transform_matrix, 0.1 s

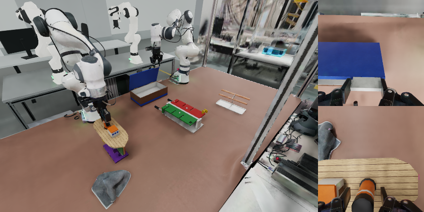R 375 -549 225, 6 -1 -100, -100 -3 -6, 54. L -19 139 283, 5 -2 -100, -3 100 -2, 51. Camera 1050 -716 775, -63 52 -58, 64 77 0
right matrix: 0.027 -0.998 0.059 0.375 -1.000 -0.027 -0.011 -0.549 0.012 -0.058 -0.998 0.225; gripper: 0.054
left matrix: -0.998 -0.032 0.052 -0.019 -0.033 0.999 -0.017 0.139 -0.052 -0.019 -0.998 0.283; gripper: 0.051

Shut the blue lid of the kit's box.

right matrix: 0.030 -0.998 0.054 0.372 -1.000 -0.030 -0.008 -0.548 0.010 -0.054 -0.998 0.265; gripper: 0.055
left matrix: -0.976 -0.050 -0.214 0.026 -0.049 0.999 -0.013 0.137 0.214 -0.003 -0.977 0.264; gripper: 0.011
